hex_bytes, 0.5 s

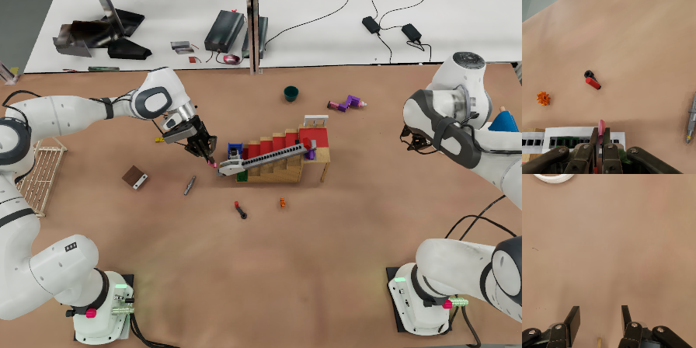R 461 920 570, 0 100 0, 15 -1 -99, 48. L -193 1075 588, 39 75 -53, -89 45 -1, 7. Camera 1206, -1 90 44, 100 1 0

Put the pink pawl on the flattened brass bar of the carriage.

8008008008008008007507F38048028057F4809FFF
